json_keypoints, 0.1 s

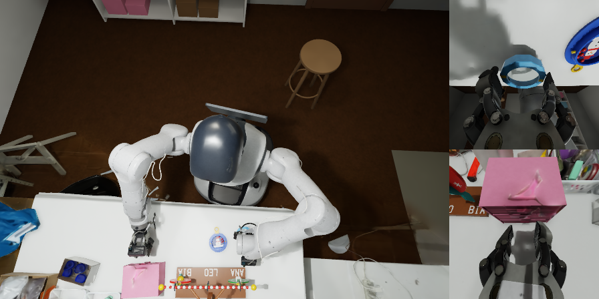R 512 -260 100, 81 24 -53, 29 -96 0, 45. L 308 172 43, -15 -3 -99, 22 -98 0, 85. Camera 328 77 1340, -31 -8 -95, -25 97 0
{"right": {"points": [415.2, -289.1, 163.7, 503.1, -228.8, 99.7, 521.7, -291.1, 99.5]}, "left": {"points": [325.6, 176.1, 161.6, 319.7, 120.7, 43.1, 296.6, 223.3, 42.9]}}

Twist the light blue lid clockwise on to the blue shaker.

{"right": {"points": [415.1, -289.0, 163.6, 503.0, -228.3, 99.7, 521.8, -291.6, 99.5]}, "left": {"points": [327.0, 175.2, 172.0, 318.0, 139.3, 53.4, 304.0, 202.3, 52.9]}}
